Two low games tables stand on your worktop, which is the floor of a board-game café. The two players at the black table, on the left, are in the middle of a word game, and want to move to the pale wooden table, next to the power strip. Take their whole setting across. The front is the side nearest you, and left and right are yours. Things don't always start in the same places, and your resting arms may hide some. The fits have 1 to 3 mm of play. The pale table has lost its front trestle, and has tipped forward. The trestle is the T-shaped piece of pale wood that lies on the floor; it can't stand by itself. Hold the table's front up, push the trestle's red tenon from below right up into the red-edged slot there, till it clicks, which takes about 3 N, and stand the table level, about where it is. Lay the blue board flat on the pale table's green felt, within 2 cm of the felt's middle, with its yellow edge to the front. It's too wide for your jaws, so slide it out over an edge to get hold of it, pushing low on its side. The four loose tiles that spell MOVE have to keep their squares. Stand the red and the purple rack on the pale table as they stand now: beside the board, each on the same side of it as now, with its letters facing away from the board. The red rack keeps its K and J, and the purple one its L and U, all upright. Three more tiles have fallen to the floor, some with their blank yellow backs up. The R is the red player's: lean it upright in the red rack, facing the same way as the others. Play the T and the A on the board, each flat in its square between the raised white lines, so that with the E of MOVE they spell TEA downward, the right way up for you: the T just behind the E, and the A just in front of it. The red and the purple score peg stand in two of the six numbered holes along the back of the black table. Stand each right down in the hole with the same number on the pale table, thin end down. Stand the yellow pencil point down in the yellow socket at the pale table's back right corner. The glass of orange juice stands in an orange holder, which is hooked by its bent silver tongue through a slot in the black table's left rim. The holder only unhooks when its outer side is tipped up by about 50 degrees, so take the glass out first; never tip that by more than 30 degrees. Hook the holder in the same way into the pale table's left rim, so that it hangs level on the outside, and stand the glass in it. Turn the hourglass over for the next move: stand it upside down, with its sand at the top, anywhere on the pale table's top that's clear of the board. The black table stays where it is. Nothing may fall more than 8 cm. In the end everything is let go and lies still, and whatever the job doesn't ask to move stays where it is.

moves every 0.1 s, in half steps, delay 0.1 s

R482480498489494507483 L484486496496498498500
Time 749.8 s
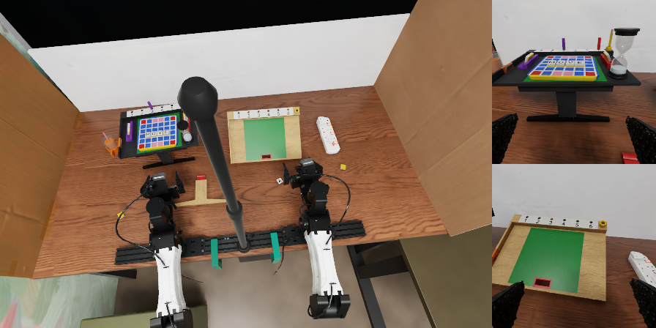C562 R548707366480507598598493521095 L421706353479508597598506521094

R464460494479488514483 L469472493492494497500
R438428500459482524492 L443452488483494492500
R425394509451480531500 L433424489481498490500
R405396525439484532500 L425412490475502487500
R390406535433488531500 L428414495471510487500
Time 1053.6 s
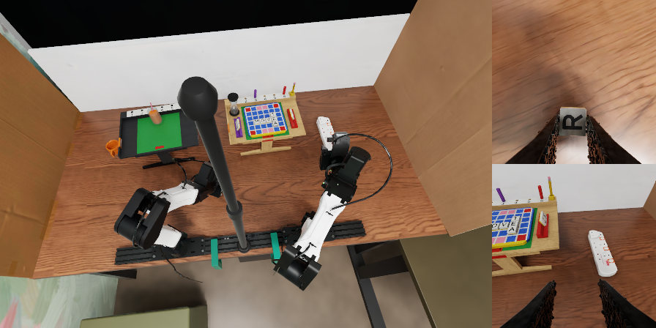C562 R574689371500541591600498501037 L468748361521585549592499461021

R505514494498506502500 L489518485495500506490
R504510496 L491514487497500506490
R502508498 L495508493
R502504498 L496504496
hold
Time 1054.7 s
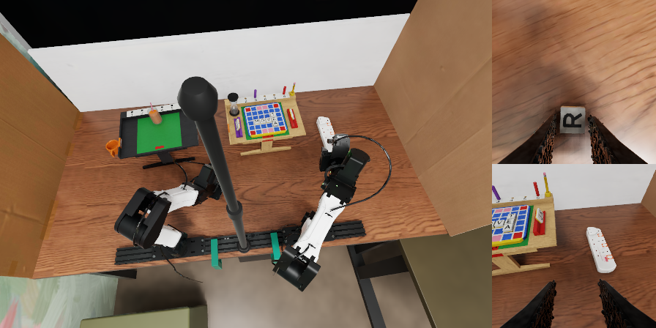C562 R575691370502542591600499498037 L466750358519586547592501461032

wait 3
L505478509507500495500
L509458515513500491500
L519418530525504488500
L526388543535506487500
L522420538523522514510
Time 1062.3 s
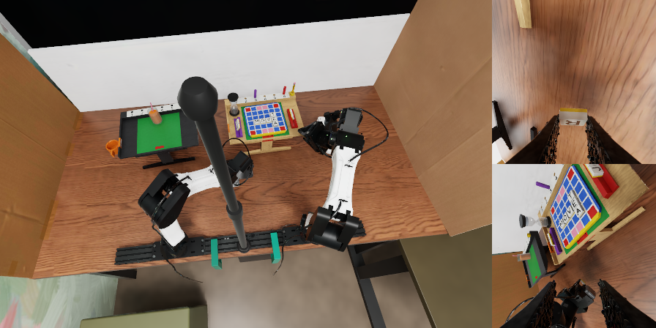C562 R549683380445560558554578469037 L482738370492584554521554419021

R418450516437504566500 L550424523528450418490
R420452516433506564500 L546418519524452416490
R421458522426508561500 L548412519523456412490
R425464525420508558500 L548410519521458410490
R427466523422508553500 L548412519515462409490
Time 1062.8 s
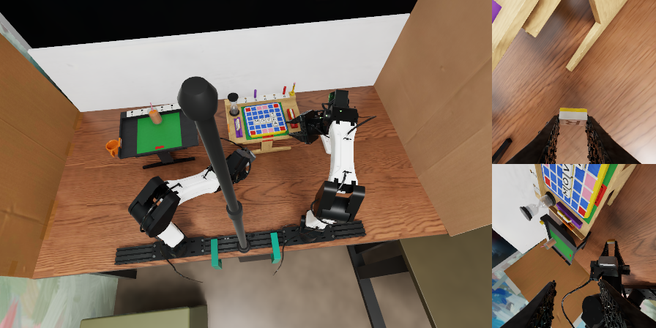C562 R536679384426558534522569430037 L491726376514569571570543444021

R430464521427508547500 L548414519513464409490
R438462514440508538500 L550426521509468408490
R449464511451506531500 L550438521505470410490
R464472494470504523500 L548438523503474410490
R474480483484500517500 L548438523501478410490
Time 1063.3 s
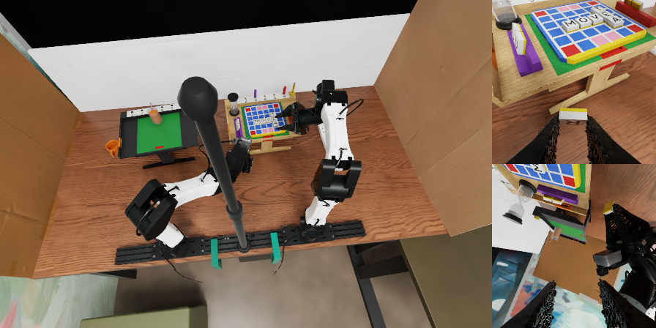C562 R527677388416551517503536407037 L501712382532546583594497466021

R478482480493498511500 L544442520499482409490
R480484482497496510500 L543440516497488407490
R481482484499494508500 L537436510497494407490
R481482486499494508500 L533436507495498407490
R481482486501494508500 L528434501495504407490
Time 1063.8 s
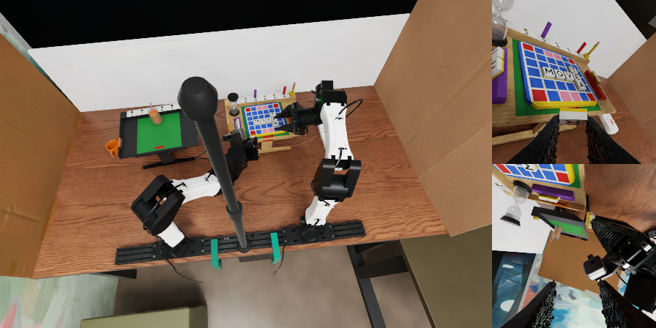C562 R526677388415550516501531405037 L508697388543516589577442473021

R481482488501494508500 L526434499495508407490
R485484488501496506500 L521436492493514411490
R491486491 L517438490492518415490
R495490493 L511450489495518431490
R498496498 L509462489495516445490
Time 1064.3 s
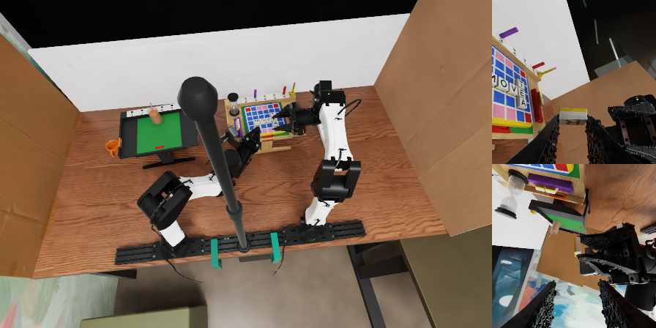C562 R524675386413547514502532405037 L511683388547485587528409469021

L509482493495510467490
L508490497496506483490
L508494497497504494490
L508492497
L508492497
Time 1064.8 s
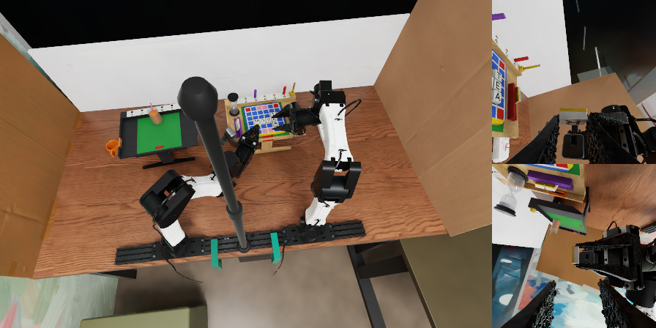C562 R524675386413546514502532405037 L511680387547478586509405471021

L508492497
L508492497
L506490499
L504488500
L502488500
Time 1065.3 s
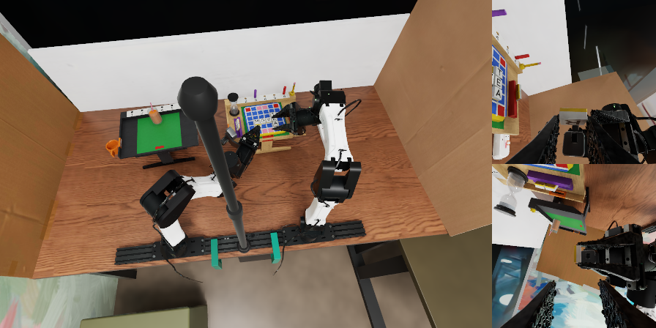C562 R524675386413546514502532405037 L512681387548479585509405472021

L502486500
L502486500
L502488500
L502488500
L500492500
L500494500
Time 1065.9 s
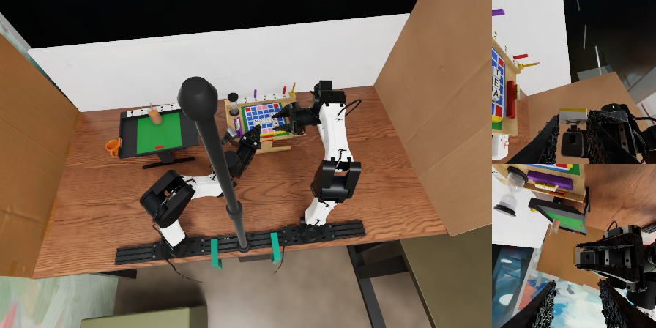C562 R524675386413546514502532405037 L513680387548478585508405471021

hold
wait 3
R488510503498498500500
R475518508494496497500
R465526509492496497500
R467532511492496497500
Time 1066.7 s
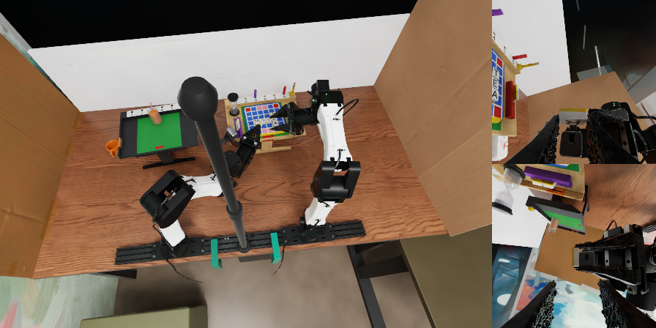C562 R521675386412546512504533406037 L513679387548478585509405471021

R473534509490500497500
R479532508490502497500
R481530506490502497500
R481526506492502497500
R487520505
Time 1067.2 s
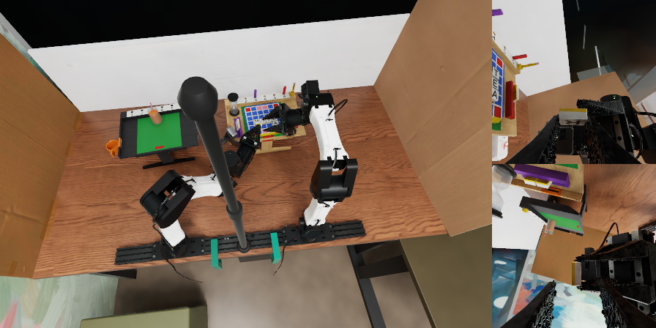C562 R515678387412547510506530405037 L513679387548478585509405471021

R494514501
R500510500
R500510502
R500508502
R500508502
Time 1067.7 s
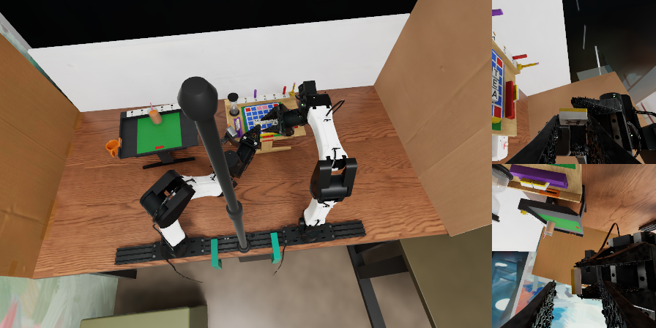C562 R514679387412547509505528404037 L513679387548478585509405471021

R500506500
R500504500
hold
hold
R500500500502500500463
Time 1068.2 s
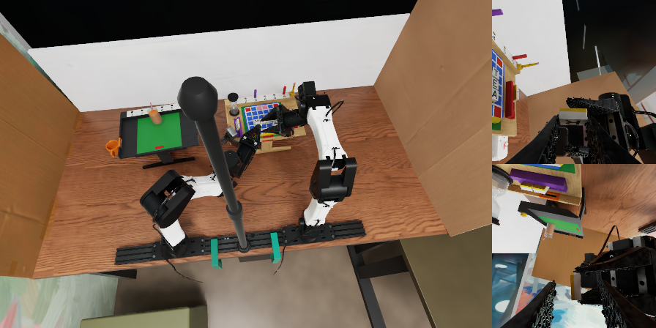C562 R514681388413548510505528404037 L513679387548478585509405471021

R500500500502500500463
R500498498502500500487
R500498496500500500493
R500498498500500500493
R500498498500500500493
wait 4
L498500500500500500517
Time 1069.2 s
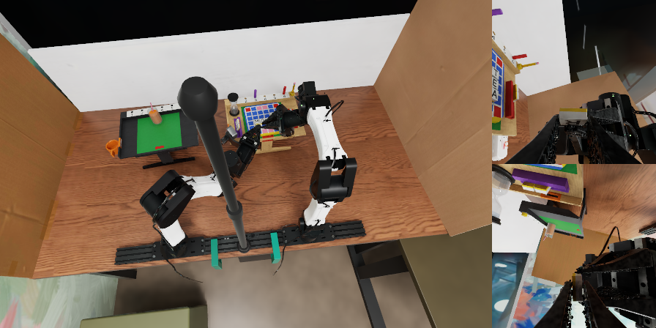C562 R514681388413548510505529404008 L513679387548478585509405471021

L498500500500500500517
L498500500500500500511
hold
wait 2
L482496478502500498500
L464490454504498496500
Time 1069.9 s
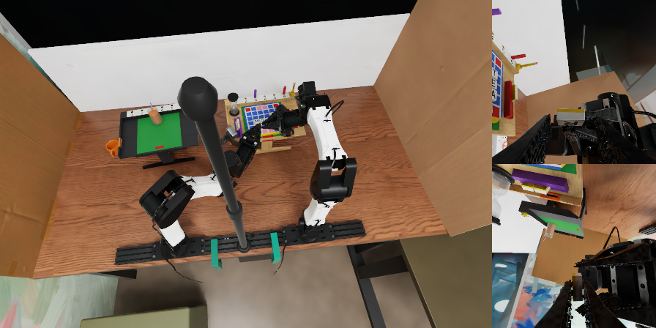C562 R514681388413548510505529404008 L513679386548477585508405470036

L424504476504488517500
R504502504 L397516510505478535500
R507516511511498491493 L371522547503468551500
R509524515522494484493 L361534564502464562500
R516540524539488470493 L360536556499466566500
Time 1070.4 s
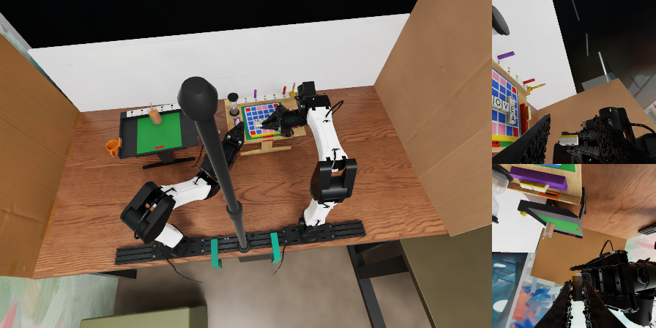C562 R514681387414549510506530405008 L494675388540480590525408469036

R523554532554482459493 L357534546497470566500
R528562539565476448493 L354532530493474566500
R534564542570472441493 L353534519491474565500
R542560544571468435493 L355534504490478563500
R548556545571466431493 L354536493486478563500
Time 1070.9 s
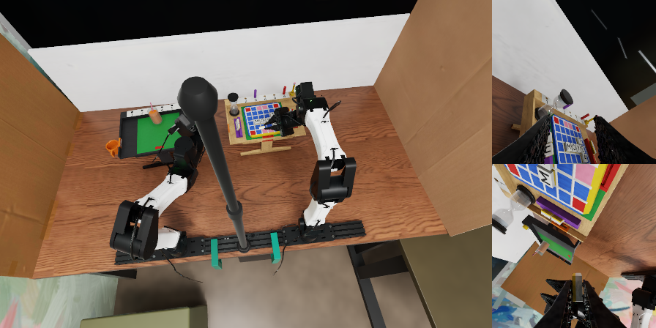C562 R518690394427565521527556422008 L460677397521497598565426484036

R552548547569462429493 L356538478482480560500
R554544546566462424493 L359538468480482558500
R558534546564460422493 L364538450477484554500
R562530546560462420493 L367540440475484552500
R568520547557462415493 L377536423473488550500
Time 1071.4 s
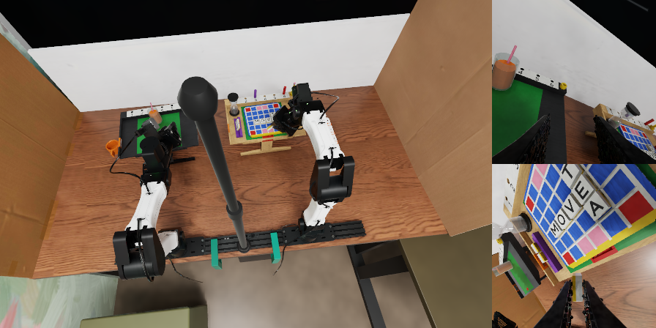C562 R527699402452579537567561457008 L427681390500515599588453507036

R568512545553462413493 L384538414471488547500
R570504541547462408493 L400538399471490545500
R572496539544464406493 L410534393472492543500
R577486536538466403493 L427538382470494539500
R581478532534470401493 L442542378468496535500
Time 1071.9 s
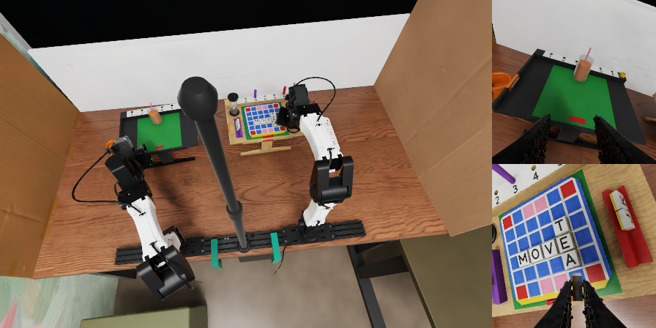C562 R538702411483582555596526491008 L401685368478531592594481528036

R578478528528472402493 L466538400473500527500
R572480523521476406493 L481532426478504522500
R554510520505482426493 L496526463487508513500
R539538516493488447493 L499518488491508507500
R523534512493494467493 L502518500496506502500
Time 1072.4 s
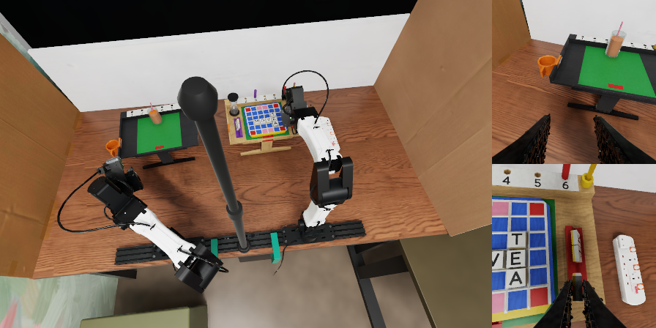C562 R549700416512574566597477508008 L394689350468539586594500534036

R513530509494496481493 L500518500496502498500
R505518507495498487493 L498520500496500496500
R503510508499500492493 L498522500495500493500
R503510508499500494493 L496522500495500493500
R501510508 L496520500497500494500
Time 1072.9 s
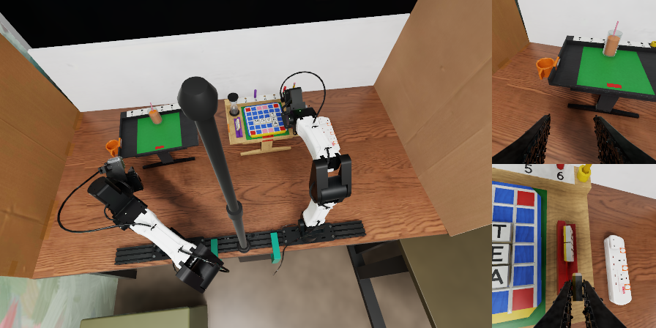C562 R551702416517574565594469511008 L394688350469539587595502532036

R501510508 L498518500497500494500
R501510508 L500512500
R501508508 L500508500
R501502506 L500504500
R499498506
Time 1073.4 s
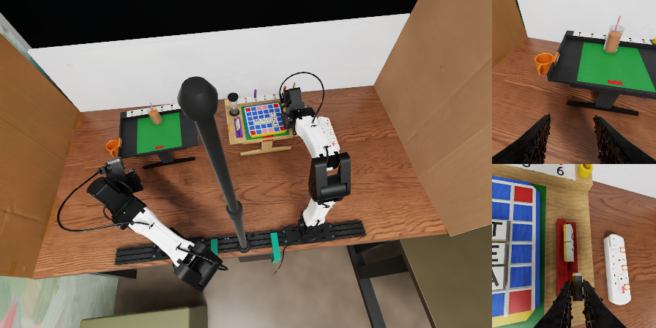C562 R551704416519575564594467511008 L394690350471541586595500532036

R500496504
R500496504
R500496502
R500496502
R500496502
R500496502
R500496502
R500496502
R500496502
R500506504498500500493
R500516504496500500493
R500524504494500499493
R500526504494500499493
